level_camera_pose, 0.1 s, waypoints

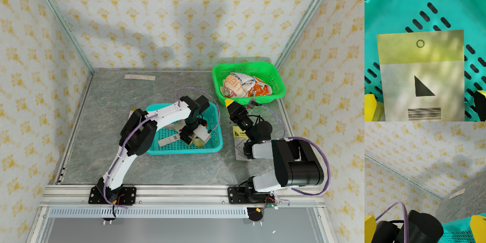R 201 639 455, -59 -21 78, 27 86 43, 92. L 71 832 391, 22 96 -15, -65 3 -76, 89. Camera 855, 0 87 50, 100 0 0
R550660364441479578527586543092 L518708348522596485435503424089

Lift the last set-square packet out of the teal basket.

R550660364441480578527586543092 L519709347525596484436504423088
